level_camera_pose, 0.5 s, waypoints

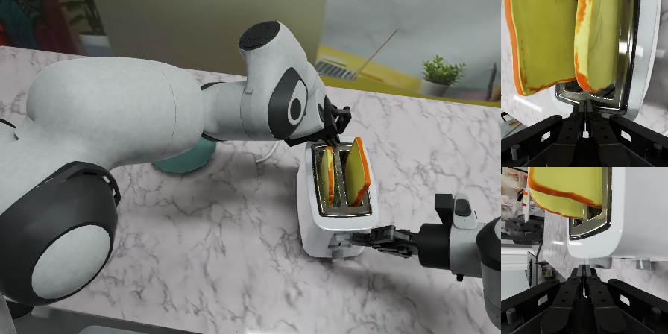R 206 750 276, -83 48 27, 51 86 2, 2. L 171 741 493, 48 88 1, -87 48 -4, 1. Camera 931, 0 87 50, 100 0 0
R551688319417548527551586502002 L543685373548588501413548496001

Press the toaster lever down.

R551692320416548527550587502002 L543690373548588502412548497000
